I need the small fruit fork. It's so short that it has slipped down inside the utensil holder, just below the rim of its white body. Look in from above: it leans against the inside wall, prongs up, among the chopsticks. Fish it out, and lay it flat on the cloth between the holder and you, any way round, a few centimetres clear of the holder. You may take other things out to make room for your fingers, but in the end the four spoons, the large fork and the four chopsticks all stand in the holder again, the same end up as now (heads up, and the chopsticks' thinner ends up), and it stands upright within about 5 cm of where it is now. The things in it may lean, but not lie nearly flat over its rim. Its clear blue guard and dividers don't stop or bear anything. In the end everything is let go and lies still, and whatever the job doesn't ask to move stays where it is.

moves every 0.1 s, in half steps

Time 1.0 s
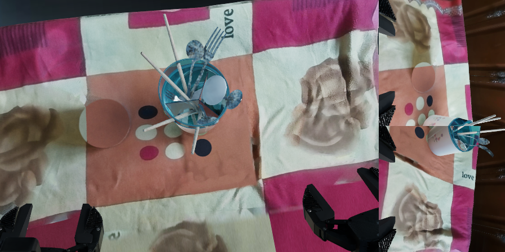C574 R564695288475561575595501531083e598620165 L449692275497558582600504501082e454622144

R479486517496488497500 L514488525501504494492
R460470532495474493500 L529476547500508486492
R464462537499478496500e562530557 L523470548504506488493e459528530
R464464535499478496500e561534571 L520468550504506490489e454530535
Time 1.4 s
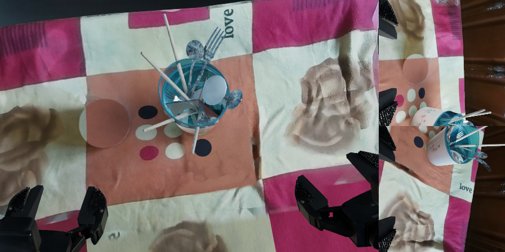C574 R557691292467565568590499544083e606626173 L453689282504558581600497498074e450627149

R457466538495472491500 L530470553500510486492
R462464536499478494500 L524468551504506488494
R462462536499478496500 L520468552504506490490
R454466535495472493500 L530470553502508486492e473538554
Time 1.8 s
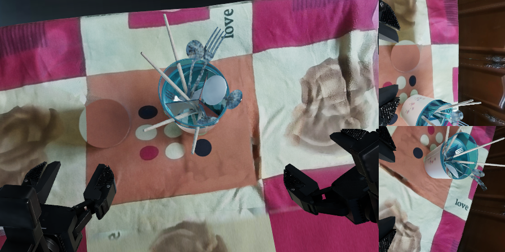C574 R550686298459570558581498559083e613634190 L459684291514557581599487492065e446634157

R465464539499478494500 L520468550504506488494e471528544
R464468535499478496500 L519474548502506490490
R456470533495472493500 L526474553500506486492
R466474533499478494500 L519472548504504488493
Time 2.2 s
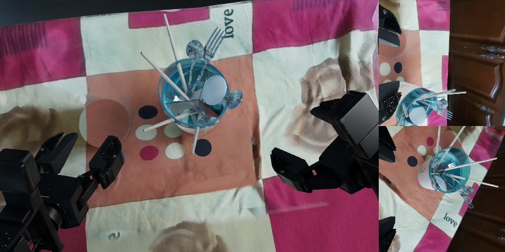C574 R542680304452573549569496572083e615641212 L464679301523555580597478488055e443641168

R466476535499480494500 L521474548504506488489e487526553
R457482529493474493500 L530478553501508484491e485528566
R466480533497478493500e507490607 L523478546502506488493
R462486534497478493500e505480606 L525484545502508486491
